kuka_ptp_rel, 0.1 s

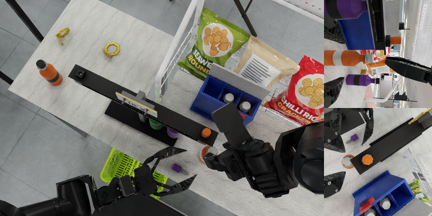R joints -88 -43 83 -114 -131 71 -46, 363 -55 196, 15 26 -95, 85 -53 -1, 43. L joints 22 33 -38 -108 8 -19 4, 316 -13 101, 75 -66 -6, -66 -75 0, 73. Camera 208 27 975, 23 12 -96, 46 -89 0

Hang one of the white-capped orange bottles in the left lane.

R: PTP_REL {A1 -1.60, A2 -0.09, A3 0.80, A4 0.45, A5 -2.99, A6 -0.93, A7 -1.88}
R: GRIP(32.4)
L: PTP_REL {A1 -0.23, A2 -0.21, A3 -0.07, A4 0.53, A5 0.05, A6 -0.31, A7 -0.12}
L: GRIP(73.4)
